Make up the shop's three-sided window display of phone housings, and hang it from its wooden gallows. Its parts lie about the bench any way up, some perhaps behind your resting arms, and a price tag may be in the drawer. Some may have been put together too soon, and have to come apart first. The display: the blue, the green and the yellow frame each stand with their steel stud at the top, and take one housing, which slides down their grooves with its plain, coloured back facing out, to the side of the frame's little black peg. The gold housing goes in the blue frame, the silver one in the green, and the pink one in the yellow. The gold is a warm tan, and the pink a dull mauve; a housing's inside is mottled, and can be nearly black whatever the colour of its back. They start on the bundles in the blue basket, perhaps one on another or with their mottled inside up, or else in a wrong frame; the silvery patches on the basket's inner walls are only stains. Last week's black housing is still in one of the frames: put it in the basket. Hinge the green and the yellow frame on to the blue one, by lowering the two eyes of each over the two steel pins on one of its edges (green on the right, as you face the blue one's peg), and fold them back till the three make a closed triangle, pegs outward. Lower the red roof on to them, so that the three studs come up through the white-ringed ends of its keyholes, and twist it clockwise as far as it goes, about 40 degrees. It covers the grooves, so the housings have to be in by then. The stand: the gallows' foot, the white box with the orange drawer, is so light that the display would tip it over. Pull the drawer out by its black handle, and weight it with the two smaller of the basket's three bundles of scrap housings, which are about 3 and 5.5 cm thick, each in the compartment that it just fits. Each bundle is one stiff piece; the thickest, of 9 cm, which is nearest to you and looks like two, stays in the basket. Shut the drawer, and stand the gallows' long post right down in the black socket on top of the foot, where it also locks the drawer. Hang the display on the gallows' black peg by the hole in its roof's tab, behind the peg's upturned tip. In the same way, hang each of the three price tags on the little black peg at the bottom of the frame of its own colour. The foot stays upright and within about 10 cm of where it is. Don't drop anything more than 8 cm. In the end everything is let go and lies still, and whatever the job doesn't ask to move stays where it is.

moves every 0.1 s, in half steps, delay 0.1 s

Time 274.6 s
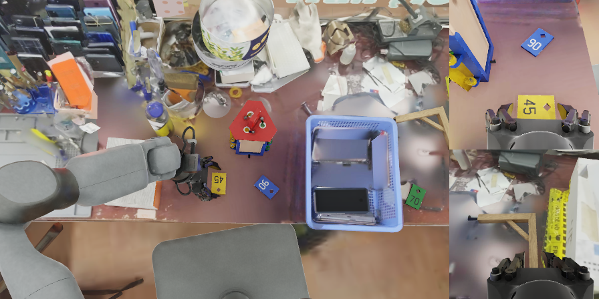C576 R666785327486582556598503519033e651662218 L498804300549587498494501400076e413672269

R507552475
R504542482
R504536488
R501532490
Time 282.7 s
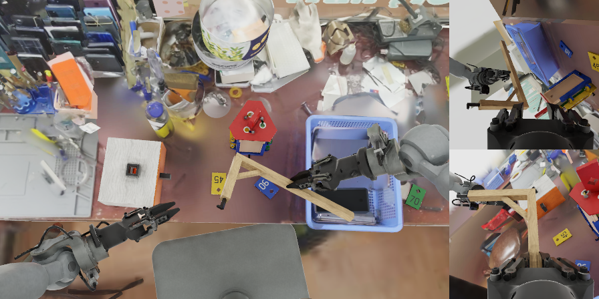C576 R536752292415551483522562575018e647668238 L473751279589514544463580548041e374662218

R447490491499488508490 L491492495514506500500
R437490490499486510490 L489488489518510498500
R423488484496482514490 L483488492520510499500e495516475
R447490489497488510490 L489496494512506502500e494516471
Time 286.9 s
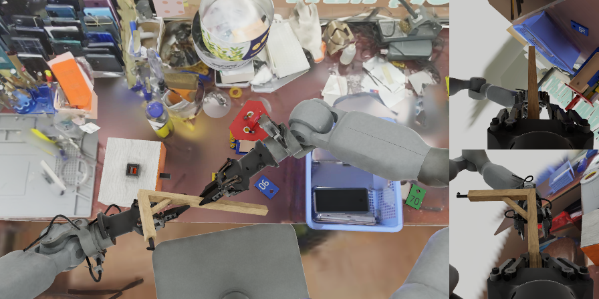C576 R485745281420526446474567570018e618687277 L481743281594501534473562573041e373673211

L506496501
hold
L502498498500500500460
L502498498500500500460
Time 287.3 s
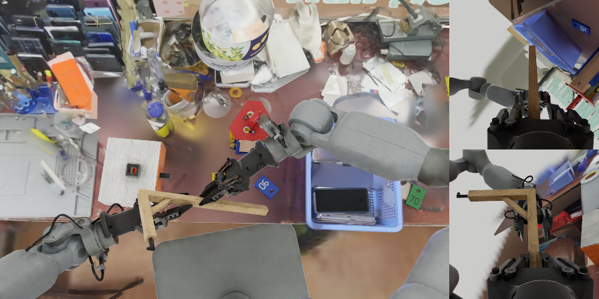C576 R485745281420526446474567570018e618687277 L482743282594501534473562573035e373675211

L502496498500500498472
L500498500500500498484
L500500500500500500484
L500500502500500500484
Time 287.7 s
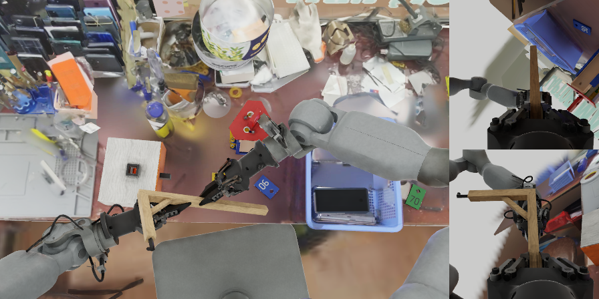C576 R485745281420526446474567570018e618687277 L482742281594501534473562573018e373675210

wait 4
R500500500498500500523
R500500500498500500523
R500502500500500500519
R502506502502500500505 L504498499
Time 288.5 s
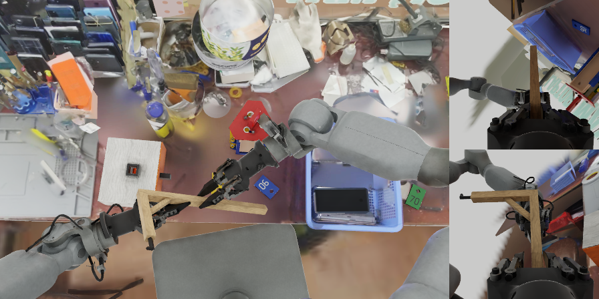C576 R485745280420525445473567569037e618687277 L482743282594501534473562573018e373675210

R502506502 L502498498
R502506502
R502506502
R526502519504500497514
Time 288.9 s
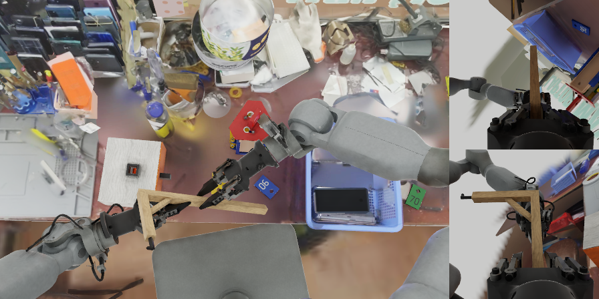C576 R485744280420524445473567569039e618687277 L482743282594501534473562573018e373675211

R550494537508498497514
R551494545508498497510
R530506532519494496500 L485486510496492512490
R513518522529488494500 L469476520493484525490
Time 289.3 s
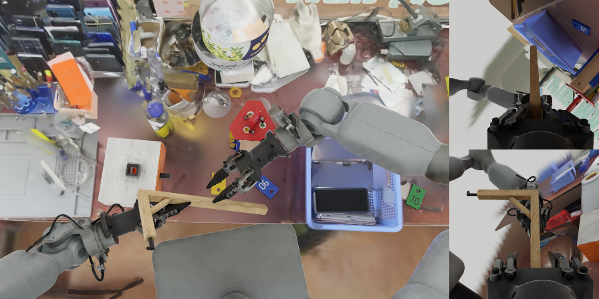C576 R493743286422529444471563572052e620684277 L481743282594503535471563572018e373674208

R504518515531484494500 L462462525492482527490
R499516510533482494500 L467460524492484527490
R499518508533482494500 L466460526494482528490
R499516510533484494500 L466456526496482528490
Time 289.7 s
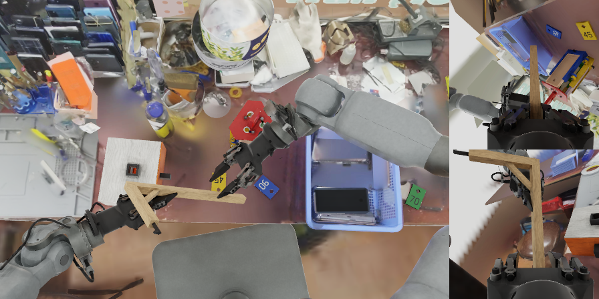C576 R494747288430545444465547581053e618680279 L473739287585526546449559562018e371667191

R501518510533484494500 L467458524494484528490
R501516510533482496500 L466458526494484528490
R501516510533482494500 L466460528494484528490
R499518510533484494500 L466460528494484528490
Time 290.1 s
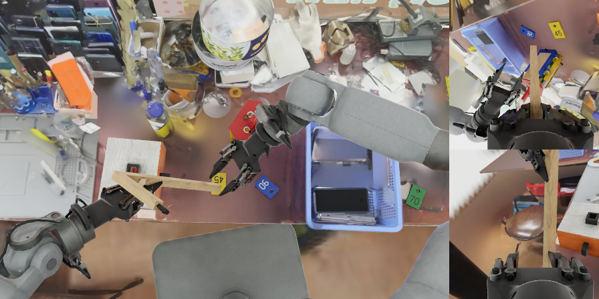C576 R494750291439560449456528585053e616676282 L465733292571546553430550551018e373665178

R499516508533484496500 L464458528496482530490
R501518508531482494500 L464460528496482530490
R501516508531482494500 L466460526494484529490
R499516510533482496500 L464462526494486529490
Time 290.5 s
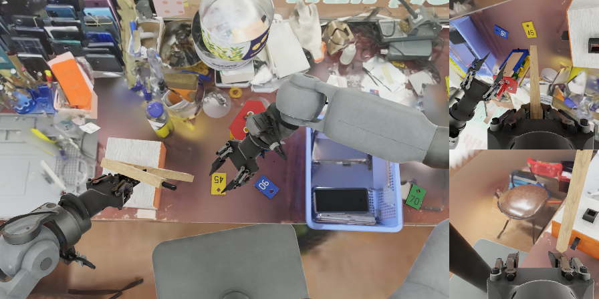C576 R495754293447574458446510584053e615673283 L456727297551563558414536537018e373666176

R501516508533484496500 L464460528494486529490
R501516508533484494500 L464462530494484529490
R501516508533482494500 L464462530496484530490
R499516508531482494500 L462464527494484529490
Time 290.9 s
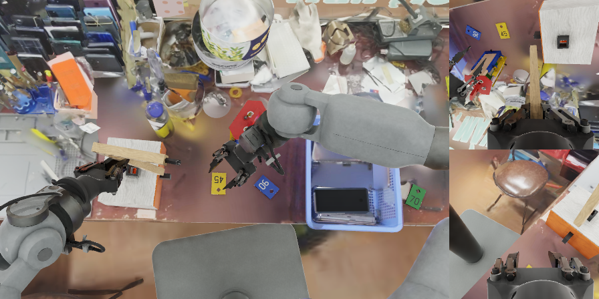C576 R495757295454584471436492577053e614670284 L447721302529576558404518523018e372664186

R499518506531484494500 L464476528494484529490
R499518506533482496500 L462488531494484529490e502490579
R501516506531482496500 L477514519496490516490e502506547
R501516506529484494500 L495532509
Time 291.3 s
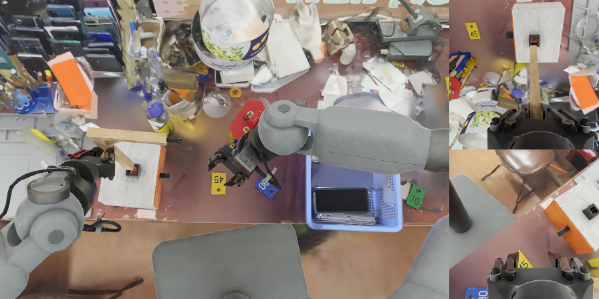C576 R495761297460591487427478565053e613667285 L440718307506582556401499512018e371660200

R500510502519490496500 L496528501
R500512500521488497500 L496512499
R503516510529486496500 L496502501
R499518504531482496500 L496500501
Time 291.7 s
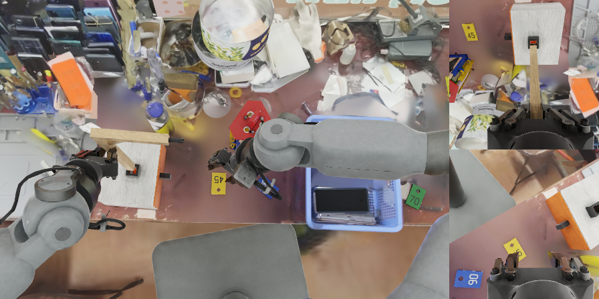C576 R495763299464593500421469553053e611666286 L440722307506583556401499512018e371661201

R499518506531482494500 L496500501
R501516504529484494500 L496500501
R500514500525486497500 L496502501
R500512500519488496500 L496502501
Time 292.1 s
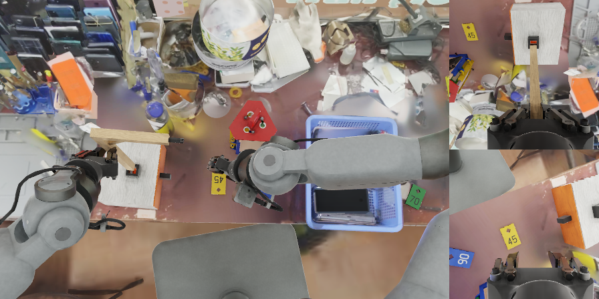C576 R496766301466593517414462536053e609664288 L440722307506583556401499512018e371661201

R500508498508494497500 Le500486498
R498506500510494499500 Le500486498
R501508506516492498500 L498496504
R502512500517490496500 L499496504
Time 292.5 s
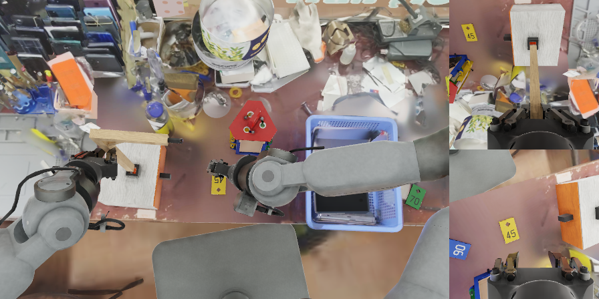C576 R496768302467591525412461527053e607664289 L440723307506583556401499511018e371660201

R500510500514490498500e496512503 L499498504
R498506498506494499500e500514500
R501506494
hold
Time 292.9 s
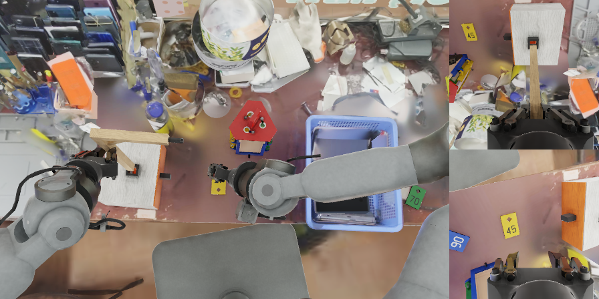C576 R496769302467589530410460519053e606665289 L440723307506583556401499512018e371660201

hold
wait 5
L500504498
L500508498
L501514496
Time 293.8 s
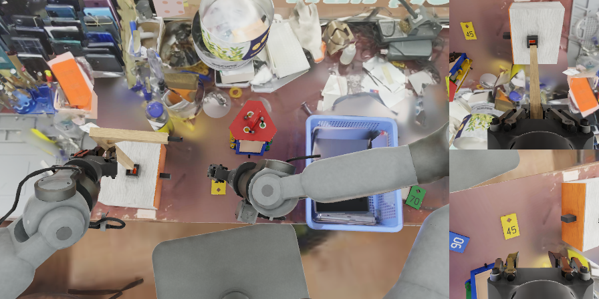C576 R496769302467590530410460520053e606665289 L439722308505582557401499511018e371659201

L503516494
L503516492
L505514493498502500490
L503514494
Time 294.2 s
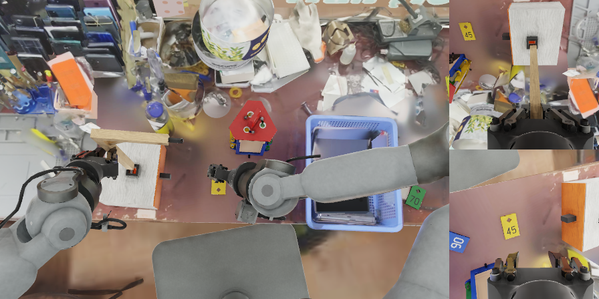C576 R496769302467590530410460520053e606666289 L440725308505582557401498511018e371660201

L502514496
L501514496
L501514496
L501514496e500490502
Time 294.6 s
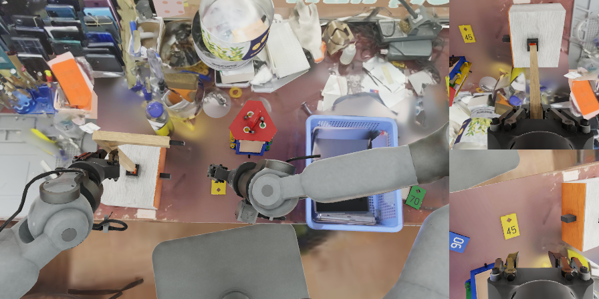C576 R496769302467590530410460520053e606666289 L440727307506582556401498512018e371660202

L501516496e502488502
L501516494
L501514492
L499514490
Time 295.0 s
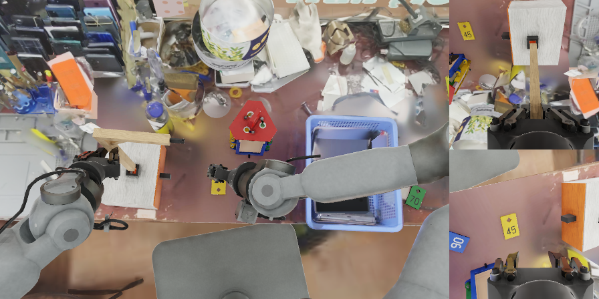C576 R496769302467590530410460520053e606666289 L440727308506581558401498512018e371659202

L499514490
L499514490
L501514490
L501514490
L499514490
L499514490
L499514490
L501514490
L501514490
L499514490
L499508490
L501500492498500500490
L501494494
L501490494502500500490
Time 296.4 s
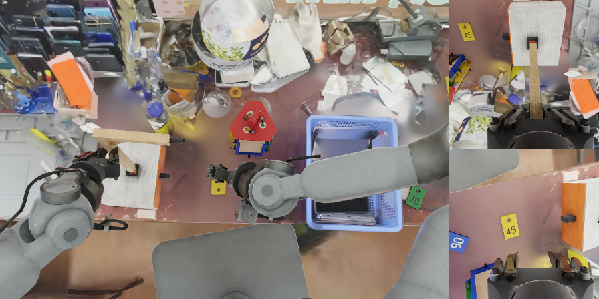C576 R496769302467590530410460520053e606666289 L440727308505582557401498512018e371659202

L501494496
L503500494
L501502496
L501504496
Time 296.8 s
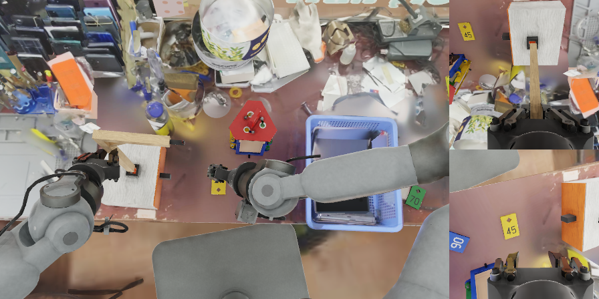C576 R496769302467590530410460520053e606666289 L440726307505581558401498512018e371659201

L501502496
L502502496
L502504496
L502504496
L502502496
L502502496
L502502496
L502502496
L502504496
L502504496
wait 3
L502500498
L504500499
hold
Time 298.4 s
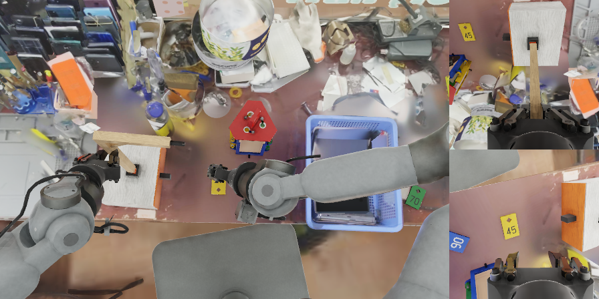C576 R496769302467590530410460520053e606666289 L440726307505581558401498512018e371659201

hold
L502504498
L502506498
L500508500
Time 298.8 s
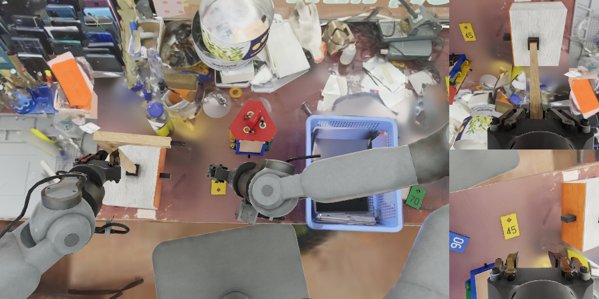C576 R496769302467590530410460520053e606666289 L440726307505581558401498511018e371659201

L500508500
L500510500
L500510500
L500506500
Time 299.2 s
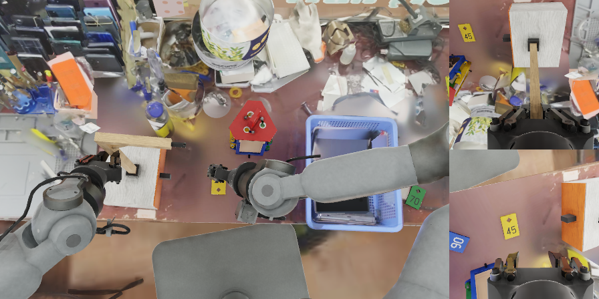C576 R496769302467590530410460520053e606666289 L440728307505581558401498511018e371659201

hold
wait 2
L500516500
L500530500
L498536500
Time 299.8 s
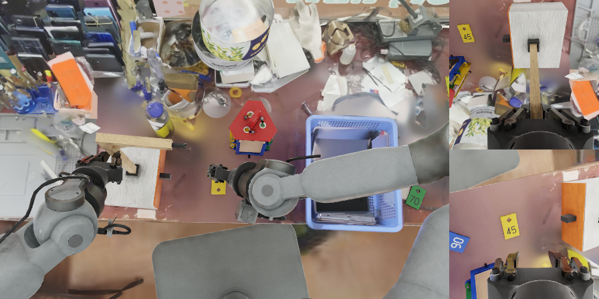C576 R496769302467590530410460520053e606666289 L441730307505581558401498512018e371659201

L498536500
L498536500
L498536500
L498534500
